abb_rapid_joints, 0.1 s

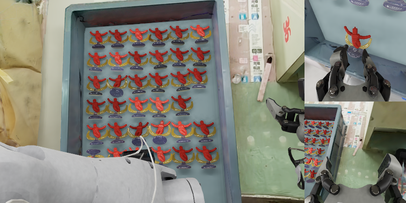R joints -89 -80 92 -127 -76 -2 63, 460 -234 212, 82 14 -55, 15 -99 -4, 121. L joints -27 -95 50 -109 -125 50 15, 225 102 94, -9 32 -94, 12 -94 -33, 32. Camera 290 -6 897, 23 10 -97, 1 -99 -11
T_ROB_R: MoveAbsJ [-89.0,-80.1,92.5,-127.3,-76.0,-2.2,63.0], vmax, fine, tool0;
T_ROB_R: g_MoveTo 120.6;
T_ROB_L: MoveAbsJ [-26.9,-94.9,50.2,-108.6,-124.5,50.0,14.8], vmax, fine, tool0;
T_ROB_L: g_MoveTo 31.8;

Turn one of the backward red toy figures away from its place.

T_ROB_L: MoveAbsJ [-26.2,-95.4,50.4,-107.7,-124.8,50.2,14.6], vmax, fine, tool0;
T_ROB_L: g_MoveTo 27.0;
